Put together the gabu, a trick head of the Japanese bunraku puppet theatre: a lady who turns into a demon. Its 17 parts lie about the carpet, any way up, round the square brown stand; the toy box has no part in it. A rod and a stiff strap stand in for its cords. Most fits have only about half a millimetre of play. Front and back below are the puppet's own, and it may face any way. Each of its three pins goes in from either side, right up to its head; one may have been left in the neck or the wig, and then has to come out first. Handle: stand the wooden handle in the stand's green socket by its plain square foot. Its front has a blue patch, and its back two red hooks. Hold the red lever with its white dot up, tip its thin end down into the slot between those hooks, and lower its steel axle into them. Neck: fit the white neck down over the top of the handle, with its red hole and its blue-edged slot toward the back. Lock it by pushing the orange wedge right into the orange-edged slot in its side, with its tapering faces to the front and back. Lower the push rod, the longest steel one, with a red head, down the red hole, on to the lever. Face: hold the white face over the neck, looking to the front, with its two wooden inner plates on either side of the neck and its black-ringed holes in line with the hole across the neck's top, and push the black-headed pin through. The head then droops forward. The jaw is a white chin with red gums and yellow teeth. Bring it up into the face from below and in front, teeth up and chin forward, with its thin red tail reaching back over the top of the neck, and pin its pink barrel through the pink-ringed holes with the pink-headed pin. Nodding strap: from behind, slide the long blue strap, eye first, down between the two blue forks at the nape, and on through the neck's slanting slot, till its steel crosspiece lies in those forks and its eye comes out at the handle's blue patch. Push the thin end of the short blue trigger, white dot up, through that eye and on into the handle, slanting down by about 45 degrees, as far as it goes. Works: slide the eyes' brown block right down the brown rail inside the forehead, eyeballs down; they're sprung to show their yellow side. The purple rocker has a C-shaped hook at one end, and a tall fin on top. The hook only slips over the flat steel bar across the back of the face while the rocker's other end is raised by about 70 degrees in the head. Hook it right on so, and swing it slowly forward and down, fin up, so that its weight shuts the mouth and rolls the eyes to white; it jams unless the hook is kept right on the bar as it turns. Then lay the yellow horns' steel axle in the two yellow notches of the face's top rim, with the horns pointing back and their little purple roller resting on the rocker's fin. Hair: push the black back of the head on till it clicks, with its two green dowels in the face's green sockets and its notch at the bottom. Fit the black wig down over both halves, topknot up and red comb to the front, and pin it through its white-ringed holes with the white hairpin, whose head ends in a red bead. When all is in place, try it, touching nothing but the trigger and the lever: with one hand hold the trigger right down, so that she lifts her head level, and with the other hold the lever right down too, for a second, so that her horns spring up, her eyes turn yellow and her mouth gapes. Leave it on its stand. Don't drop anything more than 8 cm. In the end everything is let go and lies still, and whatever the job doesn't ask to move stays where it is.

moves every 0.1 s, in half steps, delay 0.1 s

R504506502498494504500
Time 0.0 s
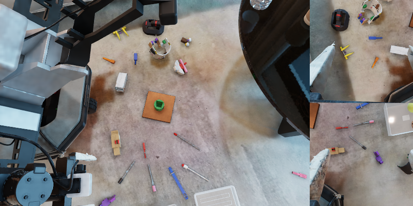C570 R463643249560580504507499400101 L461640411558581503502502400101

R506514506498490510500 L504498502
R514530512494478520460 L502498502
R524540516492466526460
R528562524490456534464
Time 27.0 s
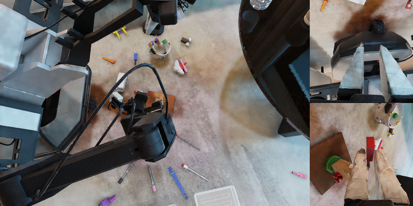C570 R484698338498551586532419549009 L494663374451582469527480406023

R463440568546482505493 L519578428494496544500
R473460548532488506493 L507574440496492538500
R478470536524490506493 L501574448496490532500
R486480522516494504493 L486558464498496518500
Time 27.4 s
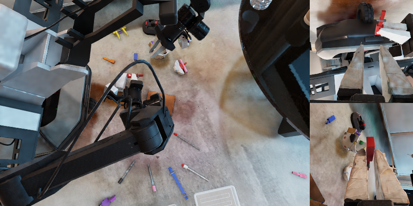C570 R479689348488529595530410531009 L496675362434566464536485408023

R492490514510496504493 L480544474
R492496508506498502493 L478520484
R494498506 L482510490
R494500502 L490506496
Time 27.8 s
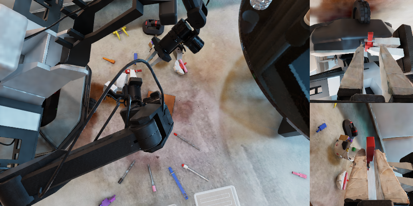C570 R478686351486522597529408525009 L492683357431562462538486408023

R496500502 L494504498
R496502500 L498502498
R496502500
R496502500
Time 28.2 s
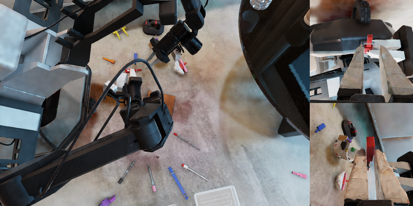C570 R478686351486522597530408525009 L491684357431562462538486408023

hold
hold
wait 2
L490508496498500502500
L480516490
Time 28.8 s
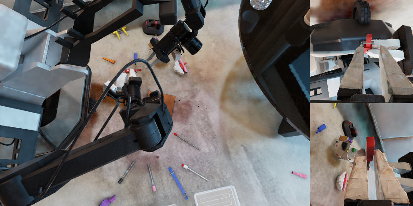C570 R478686351486522597530408525009 L491684357431562462538486408023

L470524486
L466526484
L472520488
L482512492
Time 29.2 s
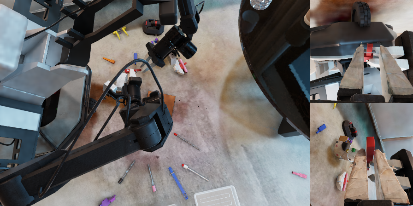C570 R478686351486522597530408525009 L486689354431562462538486409023

L490506496
L492504496
L494504498500500502478
L498502498500500502478
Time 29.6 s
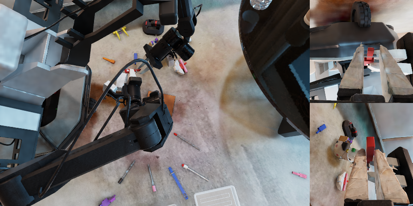C570 R478686351486522597530408525009 L485689353431562462538486409010

L498502500500500502491
L498502500500500502494
L500502500500500502494
L500502500500500502494
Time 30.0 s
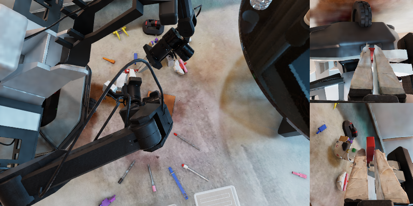C570 R478686351486522597531408525009 L485690354430561463538487408007

hold
hold
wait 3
R500500500500498500516
R500500500500498500516
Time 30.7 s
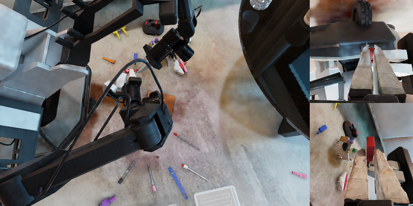C570 R477686351485522596531408525012 L484690353430560462538487408007

R500500500500500500511
hold
hold
hold
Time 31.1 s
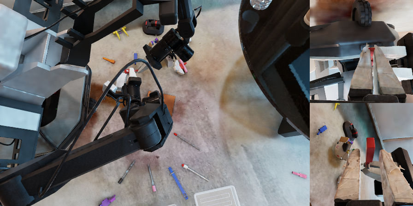C570 R477686351485522596531408525023 L484690353430560462538487408007

hold
R502498484
R502496470
R507492446500500502500
R513490428
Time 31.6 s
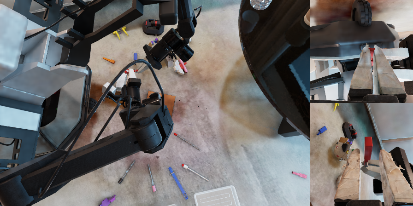C570 R477684347484520597531408524023 L484690353430560462538487408007

R535492426486516518508 L508506506498490500494
R553492431476528536508 L518512514498482500494
R563496443474536540500 L542528514500464496494
R567504451472542542500 L566540503498448492494
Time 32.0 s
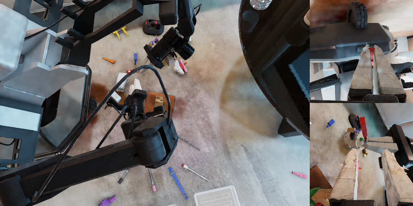C570 R486683335494529595555421528030 L489693354437560452550485415007

R563508451474544542500 L586544471496438488494
R559508449476544542500 L593546441496432490494
R557506443478548540500 L583530417490438496494
R555504441478548538500 L569516407486444502494
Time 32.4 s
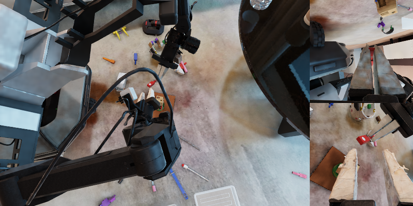C570 R497684326512546588585449515030 L509700344471562427583479449007

R545504437480550540500 L539506422486460506494
R539502436482552540500 L519500442486472506494
R529504446484546534500 L508500466492482506494
R524506456488542528500 L502500480494490504494
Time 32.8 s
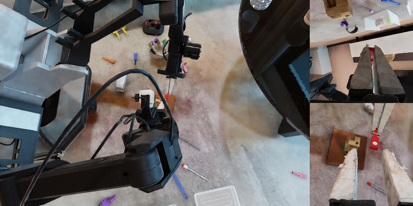C570 R506685315526561575596476487030 L516701332487554417594480472007

R518518488494524516500 L496500488496496504494
R516530516496508506500 L496500492498498504494
R514530522 L496500494
R506520520 L496500496
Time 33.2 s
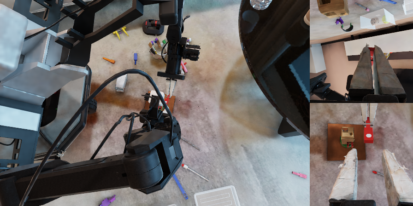C570 R509689315529565570596483477030 L516701331488553416595482475007

R504512510 L496500498
R504508506 L496500498
R502506502 L498498498
R500504500
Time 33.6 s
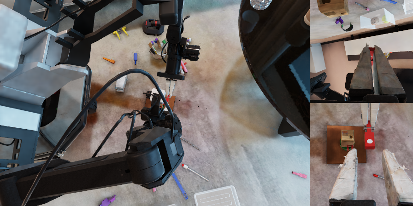C570 R510690316529565570596483477030 L516701331488553416595482475007

hold
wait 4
R504512508
R510522514500502498500
R512530524
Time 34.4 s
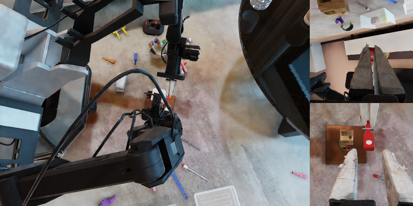C570 R511692317529566570595483476030 L516701330488553416595482475007

R512532530
R512522526
R508516518
R506508510
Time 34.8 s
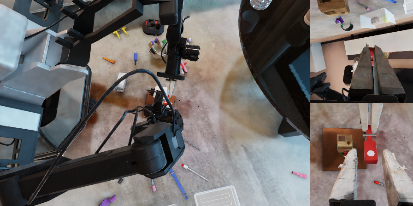C570 R513697322530565570595482476030 L516701330488553416595482475007

R502504506
R500502504498502500470
R500500504498502500470
R500498504502500500485
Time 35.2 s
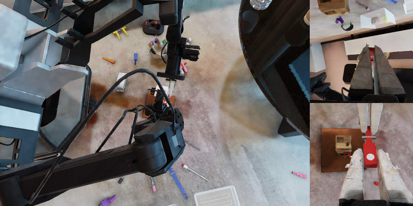C570 R513698322531566568595482475016 L516701330488553416595482475007

R500498504502498500486
R500498502500500500486
hold
hold
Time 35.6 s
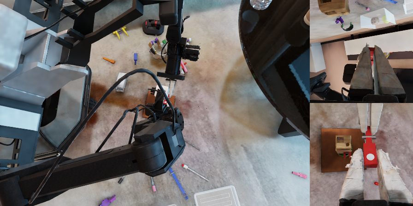C570 R513698322530566568595482475016 L516701330488553416595482475007

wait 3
L500500498500500498516
L500500498500500498516
L500500500500500500511
R502502496 L500502504
R502502496 L502502504
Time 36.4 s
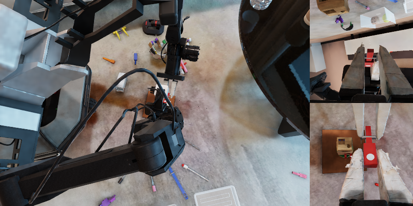C570 R513698323530566569595482475016 L515701330488552416595482475021

R502502496
R502502498
L504494514
L506488526
L508480540
L511472548
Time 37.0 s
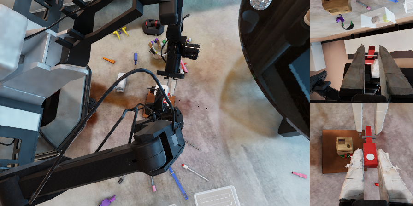C570 R513698323530566569595482475016 L516699334487552416595482475021

R494512484502496502490 L508476542
R488524472504494506490 L506482532
R475554446504494514490 L502492516
R459574432504492520490 L498498506
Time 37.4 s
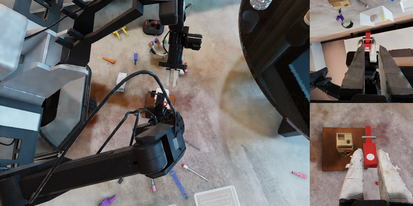C570 R511701319526564573596487477016 L518695340488552416595482475021

R455588428498496522490
R461588438494500520490
R482564484496500512490
R496544518
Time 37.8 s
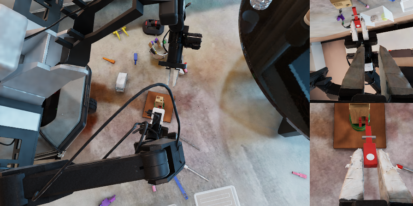C570 R504718307516568571598500479016 L517695340488552416595482475021

R504522534
R504512532
R502506522
R500504516
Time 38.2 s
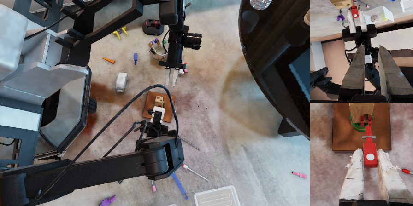C570 R505721312516568572598499479016 L517695340488552416595482475021

R496504510
R498502508
R498500506
R498498506
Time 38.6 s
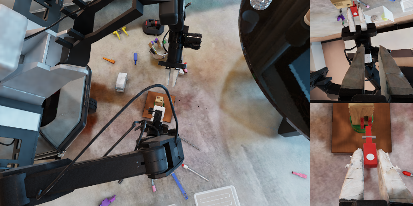C570 R505721313516568572598499479016 L517695340488552416595482475021

R498498506
R498498506
R498500504
hold
hold
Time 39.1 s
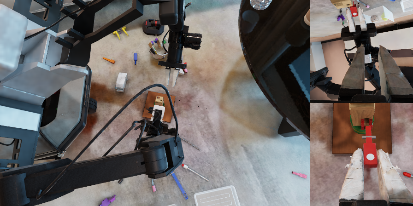C570 R505721313516568572598500479016 L517695340488552416595482475021

hold
R500502506
R500506508
R500506512
R502506510
R502504508
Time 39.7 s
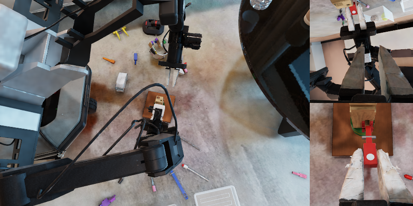C570 R505722315515568572598500479016 L517695340488552416595482475021

R502504504
hold
hold
hold
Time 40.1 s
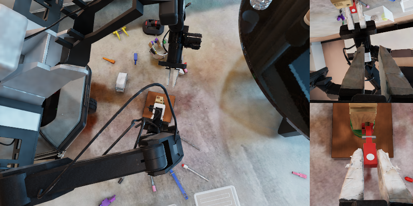C570 R505723316516568572598500479016 L517695340488552416595482475021

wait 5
R500500502
R500502502
R500502504
R500502504
hold
R500502502
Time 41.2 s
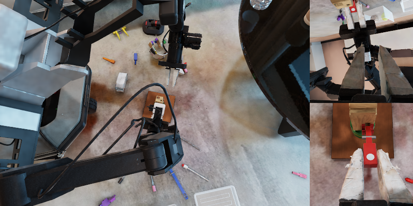C570 R505723316515568572598500479016 L517695340488552416595482475021

R500502504
R500502504
R500502506
R502504508
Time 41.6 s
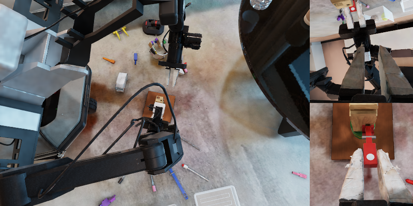C570 R505723317516568572598500479016 L517695340488552416595482475021

R502504506
hold
hold
hold
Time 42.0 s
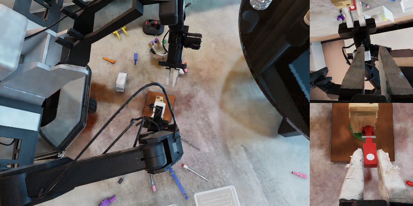C570 R506724318515568572598500479016 L517695340488552416595482475021

hold
R502504506
R502508514
R502510518
R502510518500502500490
R502506512506502500490
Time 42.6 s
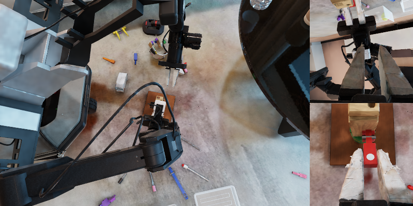C570 R506726320516568572598500479016 L517695340488552416595482475021

R502504506510500498490
R502504500510500498490
R500506496508500498490
R500506494506500498490
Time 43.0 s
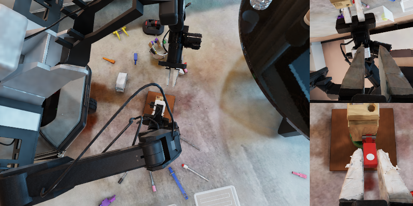C570 R506726322516563576598500479016 L517695340488552416595482475021

R500506494506500498490
R500506494506500498490
R500506494506500500490
R500508494506502500490
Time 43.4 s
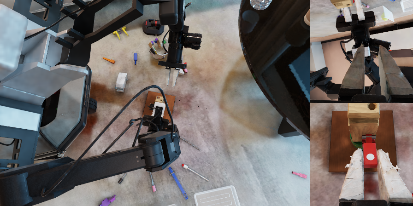C570 R506726321517560578598500479016 L517695340488552416595482475021

R500508494508502498490
R500510496512500496490
R500512496514500496490
R500514496518500496490
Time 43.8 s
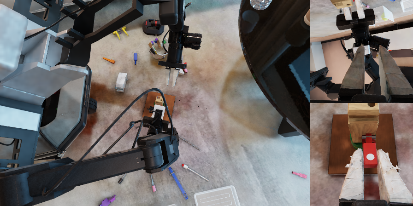C570 R506727321518552584598500479016 L517695340488552416595482475021

R500516496522500496490
R500516496520502496490
R498516496518502494490
R498512498508502496490
